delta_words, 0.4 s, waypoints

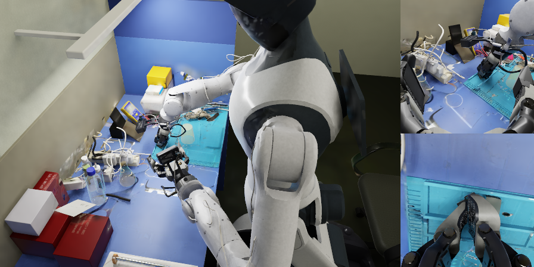R -182 940 1002, -32 95 0, 0 0 100, 0. L -128 748 761, -53 -12 84, 85 -14 52, 104. Camera 959, 0 66 75, 100 0 0

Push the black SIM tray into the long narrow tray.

R right 5 up 12 near 20 tipright 1 L right 0 open 1
